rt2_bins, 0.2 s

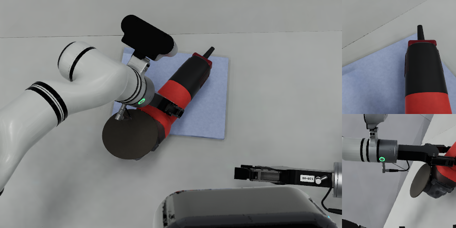R 305 -81 160, 21 95 -21, 44 -28 -85, 63. L 485 51 91, 36 -31 -88, -63 -78 1, 60. Camera -22 52 922, 50 -1 -87, -3 -100 0

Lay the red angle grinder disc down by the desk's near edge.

0 125 127 131 135 147 126 0 119 128 145 128 128 128 180
